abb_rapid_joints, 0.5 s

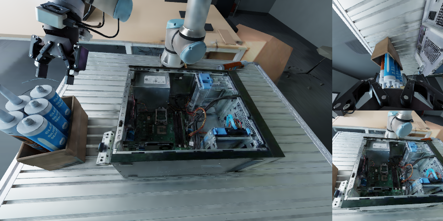R joints 19 -89 128 -161 -53 -44, 443 -385 222, 71 -21 -68, 28 96 0, 76. Camera 737 -123 486, -60 11 -80, 5 99 10
MoveAbsJ [19.0,-88.8,128.0,-160.6,-53.0,-43.5], vmax, fine, tool0;
g_MoveTo 76.4;

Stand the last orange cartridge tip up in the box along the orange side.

MoveAbsJ [25.8,-97.9,126.1,-148.7,-55.9,-42.5], vmax, fine, tool0;
g_MoveTo 76.5;
